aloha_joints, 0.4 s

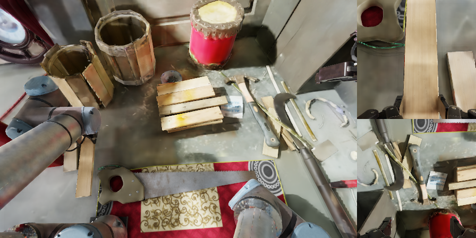R joints 45 -128 112 -95 -70 -40, 371 -349 425, 49 1 -87, 0 100 1, 88. L joints 90 -88 129 -118 -92 -7, 350 423 59, -22 -3 -98, -14 99 -1, 55. Camera 93 21 779, 44 2 -90, -1 -100 -2
[1.565, -1.530, 2.254, -2.068, -1.602, -0.123, 0.63, 0.791, -2.233, 1.952, -1.658, -1.217, -0.698, 1.00]

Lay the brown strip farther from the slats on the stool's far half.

[1.358, -1.623, 2.124, -1.920, -1.736, -0.810, 0.16, 0.791, -2.233, 1.952, -1.658, -1.218, -0.698, 1.00]
